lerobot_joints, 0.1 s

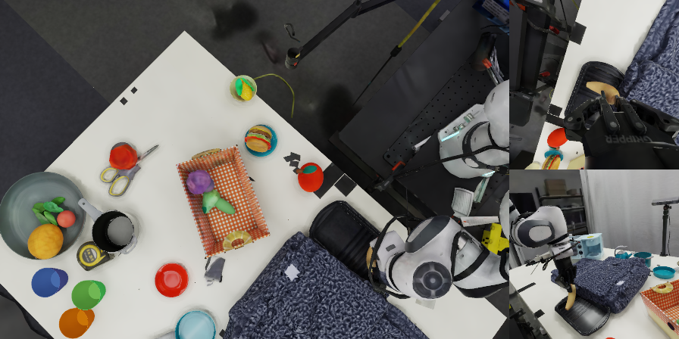R joints 7 5 -7 -155 1 161 66, 407 0 99, 1 0 -100, 91 41 0, 21. Camera 551 -309 1215, -10 -9 -99, -67 74 0
{"j1.pos": 7.3, "j2.pos": 5.3, "j3.pos": -7.0, "j4.pos": -155.2, "j5.pos": 1.1, "j6.pos": 161.2, "j7.pos": 65.6, "grip.pos": 24}

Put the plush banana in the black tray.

{"j1.pos": 6.7, "j2.pos": 9.7, "j3.pos": -5.8, "j4.pos": -153.8, "j5.pos": 4.4, "j6.pos": 163.7, "j7.pos": 63.2, "grip.pos": 0}
